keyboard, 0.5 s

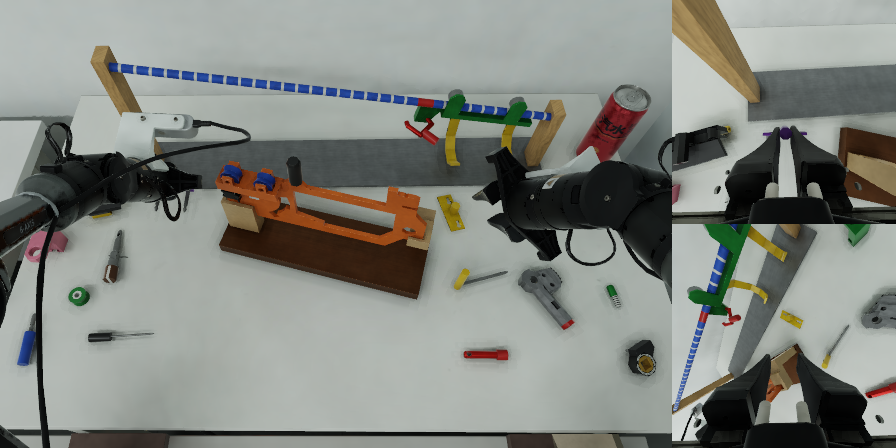R 194 554 345, -27 84 48, 49 55 -68, 31. L -271 638 448, 3 83 56, 100 0 -5, 11. Camera 705, -1 87 50, 100 1 0

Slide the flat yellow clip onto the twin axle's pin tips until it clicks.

R> d6 f43 w42 k19 e29 j18 x1 L> x11
